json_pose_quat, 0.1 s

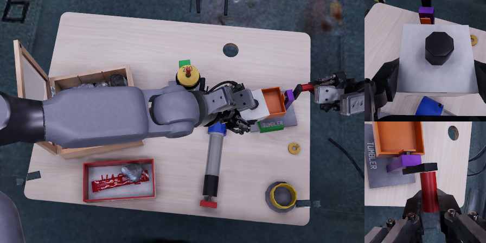R 590 -305 169, 41 37 -83, 84 21 51, 19. L 513 -146 188, 34 -61 -72, -92 -38 -12, 70. Camera 169 -5 1165, 29 3 -96, 9 -100 0
{"right": {"position": [0.590, -0.305, 0.169], "rotation": [0.059, 0.562, 0.774, 0.284], "gripper": 0.019}, "left": {"position": [0.513, -0.146, 0.188], "rotation": [0.162, 0.757, -0.534, 0.339], "gripper": 0.070}}

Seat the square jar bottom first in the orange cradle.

{"right": {"gripper": 0.000}, "left": {"position": [0.530, -0.159, 0.188], "rotation": [0.160, 0.746, -0.550, 0.340], "gripper": 0.029}}
